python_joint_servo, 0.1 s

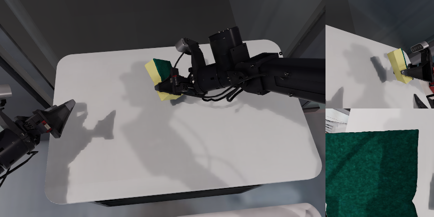R joints 22 110 63 -3 -41 22, 375 -40 101, 19 77 -61, 31 -63 -71, 62. L joints 0 61 15 28 35 -33, 309 194 177, 74 -60 -30, -26 -66 70, 88. Camera 75 3 641, 42 -4 -91, -9 -100 0
right.servo_j([0.376, 1.920, 1.092, -0.055, -0.709, 0.388])
right.gripper.move(0.062)
left.servo_j([0.008, 1.056, 0.268, 0.486, 0.618, -0.575])
left.gripper.move(0.088)

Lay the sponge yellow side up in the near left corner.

right.servo_j([0.358, 1.853, 0.899, 0.371, -0.860, 0.776])
right.gripper.move(0.057)
left.servo_j([-0.030, 1.328, 0.379, 0.667, 0.819, -0.818])
